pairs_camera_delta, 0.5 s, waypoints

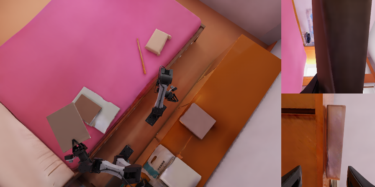R 317 64 1406, 83 55 0, 9 -13 -99, 55. L -435 315 1035, -54 -83 12, 1 -15 -99, 21. Camera 1728, 0 -19 -98

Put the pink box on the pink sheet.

R: position x=+68 y=-11 z=-46 rotation rx=+16.5 ry=+5.9 rz=+25.4 grip=-1 | L: position x=+0 y=+0 z=+0 rotation rx=+0.0 ry=-0.1 rz=+0.0 grip=-21
